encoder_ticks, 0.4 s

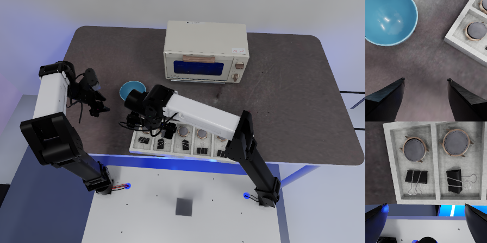R joints 69 127 125 -75 2 77, 183 143 126, 8 20 -98, -15 -97 -21, 87. L joints 22 87 71 -70 28 82, 283 333 139, 24 -41 -88, -87 -49 -1, 49. Camera -175 11 857, 49 2 -87, 6 -100 2
2832,3493,3474,1195,2073,2927,87,2302,3042,2860,1250,2370,2979,49

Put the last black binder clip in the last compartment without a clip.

2834,3493,3479,1192,2069,2929,88,2302,3042,2860,1250,2370,2979,50
